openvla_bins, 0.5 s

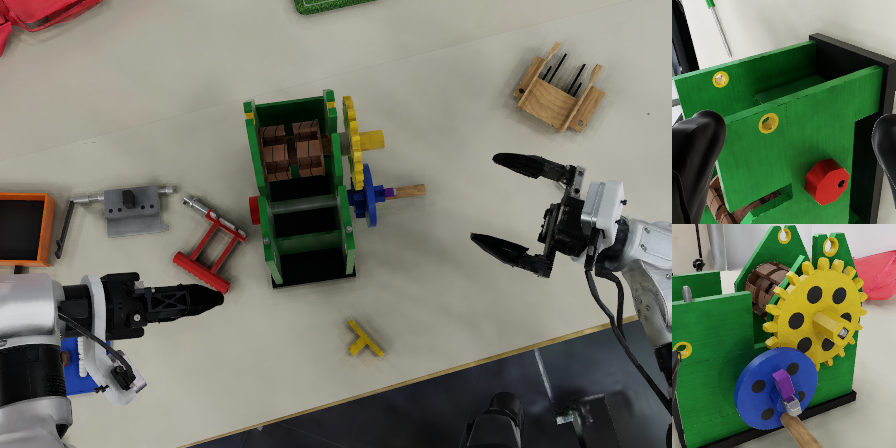R 156 -23 701, -95 -32 -3, 31 -92 25, 81. L -138 81 704, 84 0 54, -53 19 83, 53. Camera 835, 0 -25 -97

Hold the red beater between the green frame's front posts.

128 128 128 128 128 128 255 115 125 132 137 81 181 163
